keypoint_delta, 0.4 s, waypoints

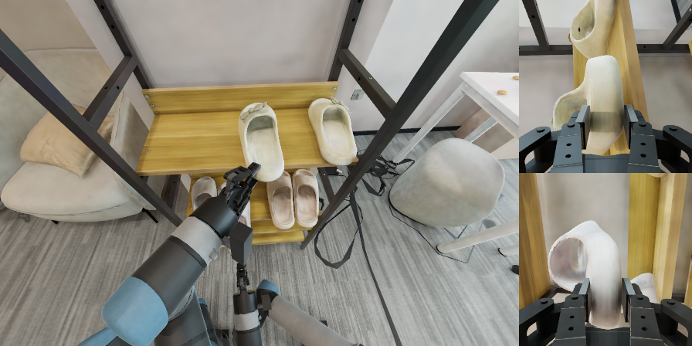R -67 695 136, -15 -19 97, -2 98 18, 25. L -16 343 233, 49 18 85, -7 98 -17, 29. Camera 1246, 0 82 57, 100 0 0

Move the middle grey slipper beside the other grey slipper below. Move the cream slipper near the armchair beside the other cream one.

R484491572497598514501550492 L564512534512474498509531488
